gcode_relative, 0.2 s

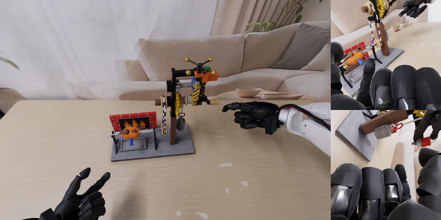R 573 -222 198, 22 95 22, -55 -7 83, 31, tips -14 -130 202, 5 -171 205, -4 -123 119, -5 -129 104, 21 -117 97. L 352 168 183, 92 -20 34, 16 -59 -79, 43, tips -25 131 205, -2 178 197, -4 127 108, 4 136 94, 15 128 80. Camera 161 -10 622, 70 1 -72, 0 -100 -1

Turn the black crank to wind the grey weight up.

T1 G91 G1 X0.4 Y0.2 Z-0.3 A0.0 B0.0 C0.0 S34.3
T2 G91 G1 X0.0 Y0.0 Z0.0 A0.0 B0.0 C0.0 S45.3
